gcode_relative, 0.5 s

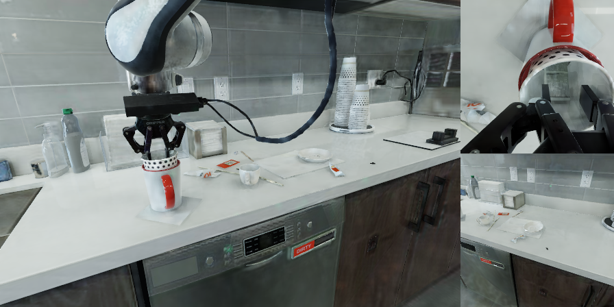R 610 351 122, 17 1 -99, 0 100 0, 38. Camera 41 398 310, 88 -36 -31, -39 -92 -4

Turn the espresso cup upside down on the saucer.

G91 G1 X-6.0 Y-106.3 Z18.7 A-0.4 B-15.1 C-23.7 S80.2
